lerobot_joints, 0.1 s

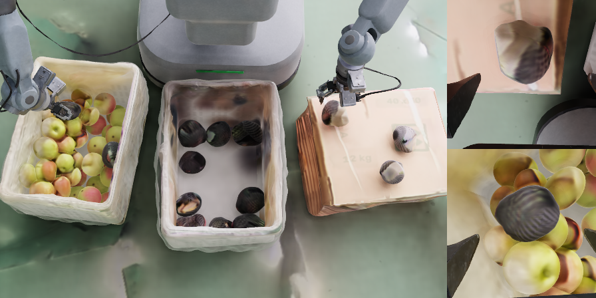R joints 71 21 -163 94 -26 40 -24, 190 -513 229, -26 10 -96, 54 84 -6, 101. L joints -23 20 87 -138 -128 42 -56, 186 364 317, 8 2 -100, 15 -99 -1, 98. Camera 933 -4 1924, -34 1 -94, -2 100 2
{"right_j1.pos": 70.9, "right_j2.pos": 21.0, "right_j3.pos": -162.7, "right_j4.pos": 94.0, "right_j5.pos": -26.2, "right_j6.pos": 40.4, "right_j7.pos": -23.6, "right_grip.pos": 100, "left_j1.pos": -23.4, "left_j2.pos": 20.0, "left_j3.pos": 86.9, "left_j4.pos": -138.3, "left_j5.pos": -127.8, "left_j6.pos": 41.9, "left_j7.pos": -55.5, "left_grip.pos": 97}

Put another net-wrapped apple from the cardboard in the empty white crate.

{"right_j1.pos": 70.9, "right_j2.pos": 21.0, "right_j3.pos": -162.7, "right_j4.pos": 94.0, "right_j5.pos": -26.2, "right_j6.pos": 40.4, "right_j7.pos": -23.6, "right_grip.pos": 100, "left_j1.pos": -22.2, "left_j2.pos": 20.7, "left_j3.pos": 86.5, "left_j4.pos": -138.3, "left_j5.pos": -127.0, "left_j6.pos": 41.5, "left_j7.pos": -55.0, "left_grip.pos": 97}
